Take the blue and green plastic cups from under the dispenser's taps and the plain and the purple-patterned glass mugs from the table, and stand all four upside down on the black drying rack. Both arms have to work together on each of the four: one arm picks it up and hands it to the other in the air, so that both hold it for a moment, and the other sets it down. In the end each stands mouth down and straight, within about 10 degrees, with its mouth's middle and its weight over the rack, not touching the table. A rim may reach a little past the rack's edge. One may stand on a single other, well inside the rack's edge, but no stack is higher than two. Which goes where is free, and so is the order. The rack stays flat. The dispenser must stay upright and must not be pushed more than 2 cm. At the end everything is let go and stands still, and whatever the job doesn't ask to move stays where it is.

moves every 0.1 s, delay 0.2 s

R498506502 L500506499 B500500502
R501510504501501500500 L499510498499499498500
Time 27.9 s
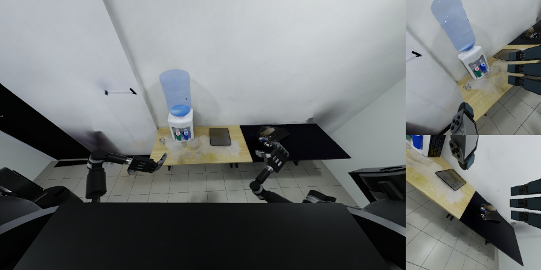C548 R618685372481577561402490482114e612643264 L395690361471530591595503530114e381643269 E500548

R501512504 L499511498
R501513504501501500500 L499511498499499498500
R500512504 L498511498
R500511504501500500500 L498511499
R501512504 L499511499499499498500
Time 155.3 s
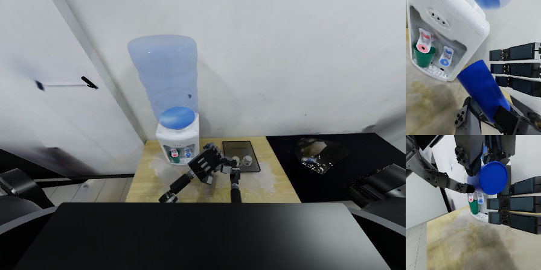C549 R522659329402507518484419444041e595636219 L514656333483580558524447581063e422636229 E500548

L500501497500501500513
L500503497
L500502498
L499502498
hold
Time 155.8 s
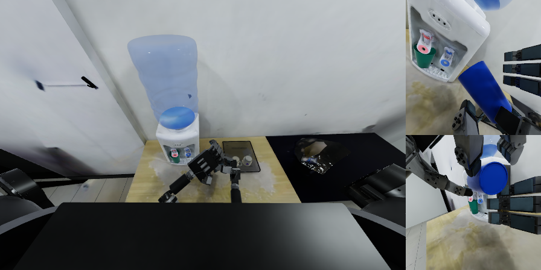C549 R523660329402507518484419444041e595636219 L513656333483579558525446581101e421636229 E500548

hold
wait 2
R502509510501497497500e504505509
R509530536503492489500e511515530
R525548566504489480500e519522553
R543552585504489477500e523521565
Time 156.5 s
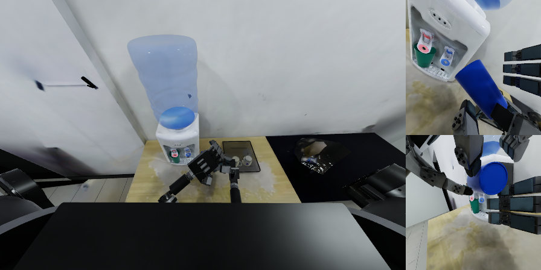C549 R522663332401511513484420443041e597638222 L514657332483580558525446581101e421636228 E500548

R551540585502492480500e522514562
R540524557500496487500e515507541
R518507524501499495500e507502517
R502501504
hold
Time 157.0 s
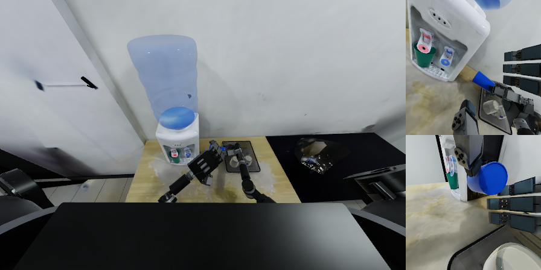C549 R543683367409542502467430437041e606645247 L513657332483580558525446581101e421636228 E500548

hold
hold
R497498502501498499500e500500502
R491493506503493495500e503501508
R484488510507487489500e508501516
R480485513510482482500e511501524
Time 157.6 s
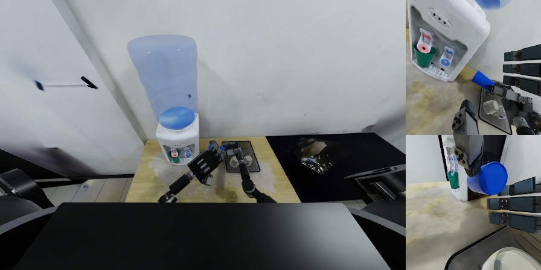C549 R542683367410543500467431436041e606645248 L513657332483580558525446581101e421636228 E500548

R482488514511479476500e514500529
R489494516512478471500e517498533
R500502518512478466500e519496536
R515508522511480463500e520494537
R532513526510484460500e520492536
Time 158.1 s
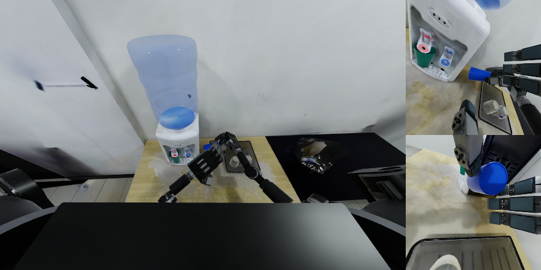C549 R533678375440578482472459413041e614645263 L513657332483580558525446581101e421636228 E500548

R548514530509488459500e519490533
R557509532506493463500e518489529
R561505531504496466500e517489525
R563503529505498468500e514490520
R548498520503500479500e511492514
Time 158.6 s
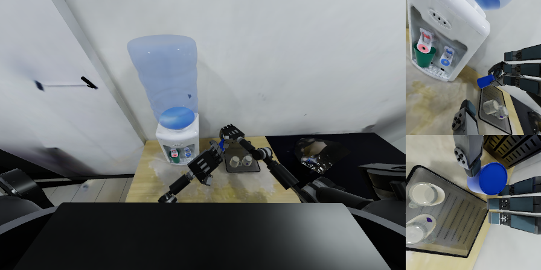C549 R554684389511599488478491403041e624641280 L513657332483580558525446581101e421636228 E500548

R530497512502501488500e507495508
R511500504500501495500e502498503
R503500502
hold
hold
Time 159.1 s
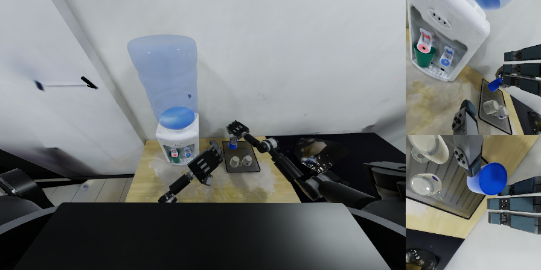C549 R572684397539592492476501403041e628637286 L513657332483580558525446581101e421636228 E500548

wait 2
R500506500500500501500
R499512500
R499514500500500502500
R500514500
R500507500
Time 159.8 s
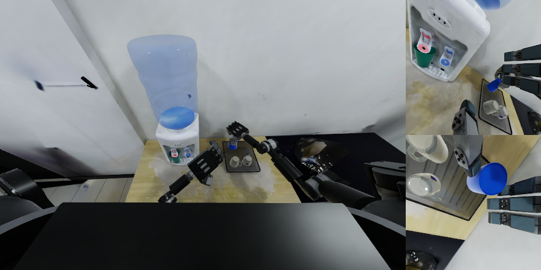C549 R572686397539592492477501403041e629637286 L513657332483580558525446581101e421636228 E500548

R500508500500500501500
R499512500500500502500
R500513501499500502500
R501515501499500502500
R500510501
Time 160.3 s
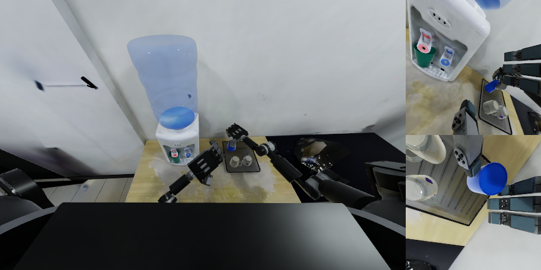C549 R572692397536593492477500403041e629637287 L514657332483580558525446581101e421636228 E500548

R500507500
R500505500
R500504500
R499502498500500500540
R499501496500500500540
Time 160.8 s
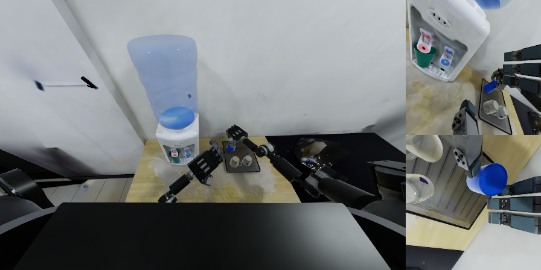C549 R572697398534594492477500403041e630636288 L514657332483580558525446581101e421636228 E500548

R500501497500500500513
hold
R500485500
R500470500
R500468500
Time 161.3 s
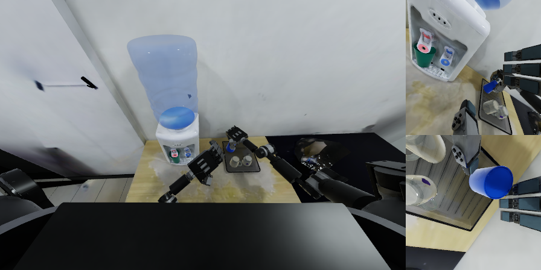C549 R572697395534594490477499403082e630637287 L514657332483580558525446581101e421636228 E500548

R500468501
R500469499500500500507
R501470499500500500507
R500482500
R500496500
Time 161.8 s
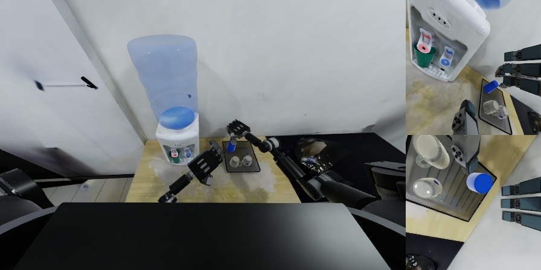C549 R571680396533594491477499403088e630637286 L513657332483580558525446581101e421636228 E500548

hold
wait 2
L498502501501499501500e501500499
L490507505504499506500e498501499
L480515509508500511500e494503501
L472522513512501517500e490505502
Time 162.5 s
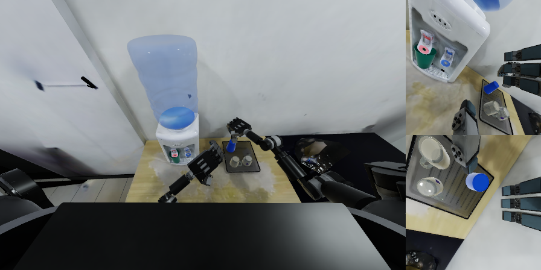C549 R571676396533594492477500403088e631637286 L512657333481578559525445580101e420636228 E500548

L466528514515503521500e487506503
L461533513516505525500e485506503
L458537510516506527500e483506503
L455541508515507530500e482506503
L455544505512509530500e482506504
